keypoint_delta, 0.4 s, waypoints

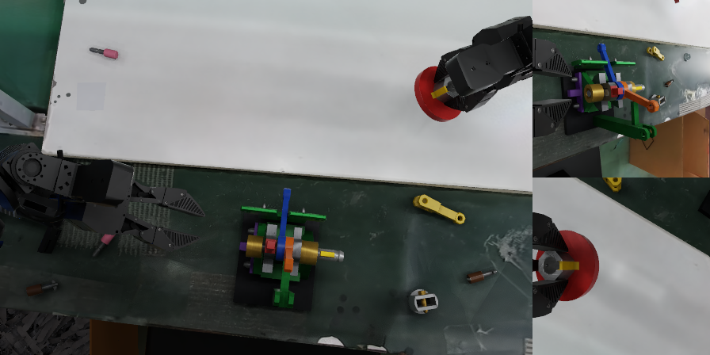R 289 787 292, -20 98 3, -39 -10 92, 34. L -109 759 74, 70 70 -14, -20 0 -98, 28. Camera 893, 0 98 19, 100 0 0

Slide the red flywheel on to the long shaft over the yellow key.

R504515422385453521420459462 L500500500499500496501500504
